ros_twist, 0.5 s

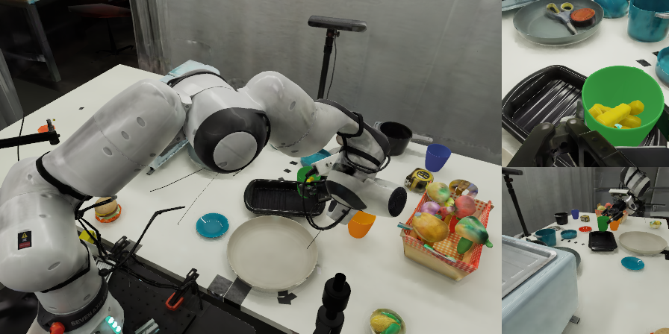R 636 -236 113, 44 75 -49, 86 -51 0, 67. Camera -200 -504 891, 67 37 -64, 49 -87 0

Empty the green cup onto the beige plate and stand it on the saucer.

twist: {linear: {x: 0.000, y: 0.000, z: 0.000}, angular: {x: 0.00, y: 0.00, z: 0.00}}
gripper: {position: 0.027}
